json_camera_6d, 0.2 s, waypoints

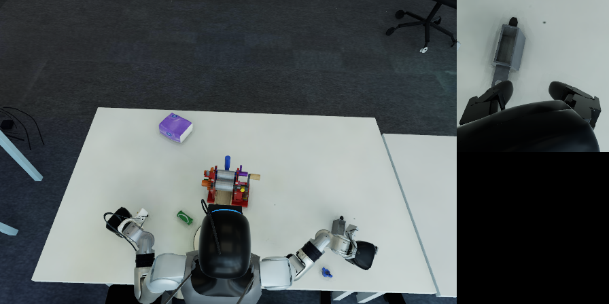R 451 333 996, 15 10 98, 98 10 -16, 46, tips -16 56 131, -17 111 128, -50 43 60. L -353 264 1044, 14 40 90, -70 -60 38, 48, tips 10 54 126, 12 111 133, 45 40 55. Camera 1053, 3 -56 -83
{"right": {"position": [0.451, 0.333, 0.996], "rotation": [0.116, -0.989, 0.086, 0.981, 0.101, -0.164], "gripper": 0.046, "thumb": [-0.016, 0.056, 0.131], "index": [-0.017, 0.111, 0.128], "middle": [-0.050, 0.043, 0.060]}, "left": {"position": [-0.353, 0.264, 1.044], "rotation": [-0.699, 0.686, -0.200, -0.701, -0.605, 0.377], "gripper": 0.048, "thumb": [0.010, 0.054, 0.126], "index": [0.012, 0.111, 0.133], "middle": [0.045, 0.040, 0.055]}}

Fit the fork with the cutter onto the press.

{"right": {"position": [0.450, 0.332, 0.995], "rotation": [0.118, -0.989, 0.085, 0.981, 0.103, -0.164], "gripper": 0.051, "thumb": [-0.016, 0.057, 0.131], "index": [-0.017, 0.109, 0.128], "middle": [-0.050, 0.043, 0.060]}, "left": {"position": [-0.351, 0.264, 1.046], "rotation": [-0.700, 0.689, -0.187, -0.698, -0.604, 0.385], "gripper": 0.042, "thumb": [0.010, 0.053, 0.126], "index": [0.012, 0.111, 0.133], "middle": [0.045, 0.040, 0.055]}}
